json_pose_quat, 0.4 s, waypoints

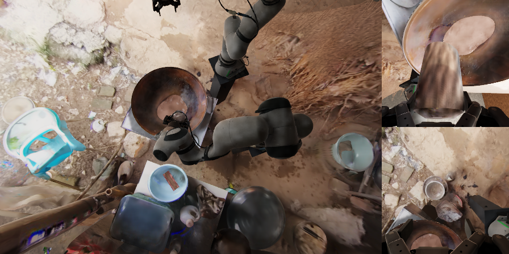R 306 -561 501, 0 0 -100, -99 11 0, 89. L 454 6 363, -42 -57 -71, 78 -62 3, 77. Camera 493 289 1413, -7 -19 -98, -93 36 0
{"right": {"position": [0.306, -0.561, 0.501], "rotation": [0.002, 0.669, -0.744, -0.001], "gripper": 0.089}, "left": {"position": [0.454, 0.006, 0.363], "rotation": [0.179, 0.835, 0.397, -0.338], "gripper": 0.077}}

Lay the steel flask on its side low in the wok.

{"right": {"position": [0.306, -0.561, 0.502], "rotation": [0.002, 0.669, -0.744, -0.002]}, "left": {"position": [0.460, -0.145, 0.267], "rotation": [0.089, 0.909, 0.280, -0.296], "gripper": 0.037}}
